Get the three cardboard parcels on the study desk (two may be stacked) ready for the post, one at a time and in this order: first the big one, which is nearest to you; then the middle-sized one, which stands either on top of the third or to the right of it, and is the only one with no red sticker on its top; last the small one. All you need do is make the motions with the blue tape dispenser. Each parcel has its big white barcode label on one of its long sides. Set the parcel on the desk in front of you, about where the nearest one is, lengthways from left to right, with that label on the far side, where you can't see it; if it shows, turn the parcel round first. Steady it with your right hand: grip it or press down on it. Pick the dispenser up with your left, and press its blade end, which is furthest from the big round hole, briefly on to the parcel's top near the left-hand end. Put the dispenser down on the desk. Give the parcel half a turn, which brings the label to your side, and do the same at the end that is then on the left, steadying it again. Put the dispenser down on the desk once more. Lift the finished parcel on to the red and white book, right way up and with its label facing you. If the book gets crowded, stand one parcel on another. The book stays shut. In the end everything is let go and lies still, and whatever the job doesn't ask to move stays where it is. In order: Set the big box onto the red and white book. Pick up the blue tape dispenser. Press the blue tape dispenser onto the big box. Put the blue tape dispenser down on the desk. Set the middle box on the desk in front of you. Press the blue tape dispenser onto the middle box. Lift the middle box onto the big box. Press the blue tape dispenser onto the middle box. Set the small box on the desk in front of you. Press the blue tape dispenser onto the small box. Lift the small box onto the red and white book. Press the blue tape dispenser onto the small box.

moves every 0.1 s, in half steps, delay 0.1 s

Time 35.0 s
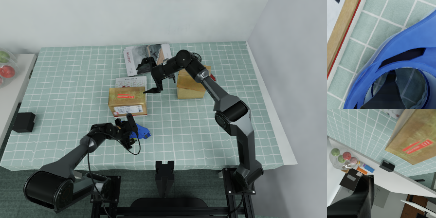C563 R478668370420559506536557426099 L467714324528593523545509411063

R587460534606436495500
R586468536607436491500
R588476536607436487500
R591482532607436485500
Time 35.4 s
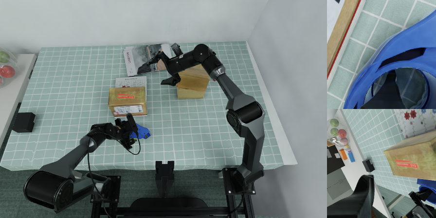C563 R493665375419558510557581486099 L467714324528593523545509411063

R593482528607436483500
R595482528607438481500
R599480528607438477500
R601478527607440475500
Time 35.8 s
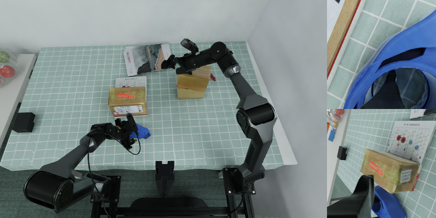C563 R509665379421559516558563551099 L467714324528593523545509411063

R609480529607442471500
R615482533606444467500
R606498537594452468500
R594510538579458472500
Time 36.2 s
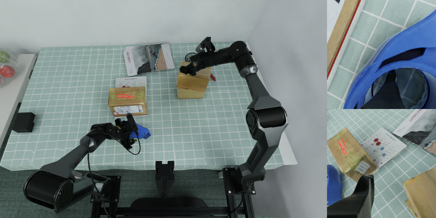C563 R529665385425561526541512590099 L467714324528593523545509411063

R557514529551470480500
R527510519529482489500
R507506512510492498500
R504500508506498500500
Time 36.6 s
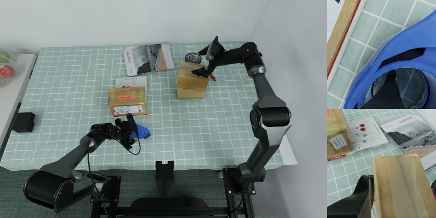C563 R536668389427562529529489595099 L467714324528593523545509411063

R504496508
R504494508
R504494506
R504494504
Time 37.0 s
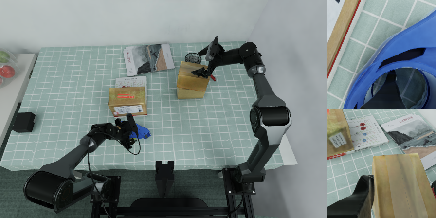C563 R536669389427562529528488595099 L467714324528593523545509411063

R502494504
R502496504
R502496502
hold
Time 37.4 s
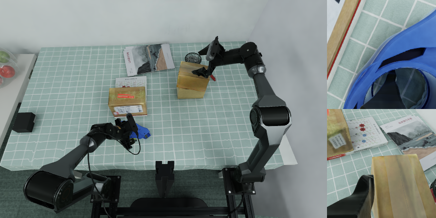C563 R536668390427561530528488595099 L467714324528593523545509411063

hold
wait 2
R500510500500498492500
R504520498501496484500
R506540496499492470500
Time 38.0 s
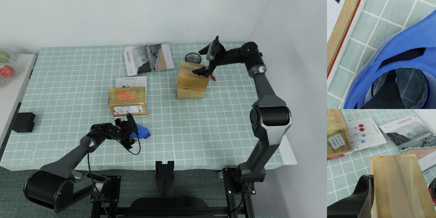C563 R537668390428562530528486595099 L467714324528593523545509411063

R506558492498490460500
R498568494496490466500
R494570498493494476500
R490566502493496488500
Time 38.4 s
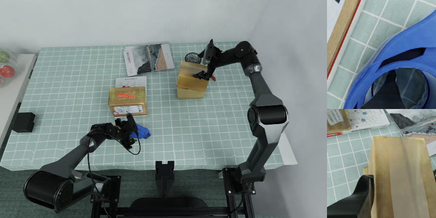C563 R538677389438574525519483597099 L467714324528593523545509411063

R488564505492500494500
R490554504494500496500
R492540500
R494524498
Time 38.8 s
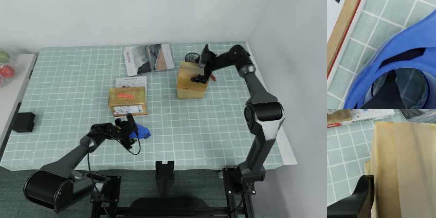C563 R537684390440576523520486597099 L467714324528593523545509411063

R494514498
R496512498
R496512498
R496510496500500498460
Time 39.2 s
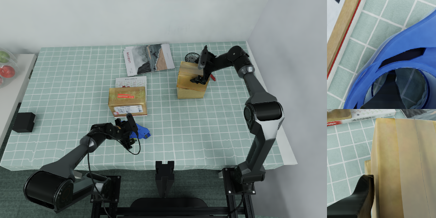C563 R537685390440576523519485597099 L467714324528593523545509411063

R496510496500500498460
R496506498500500498472
R498504498500500498477
R500504498498500500477
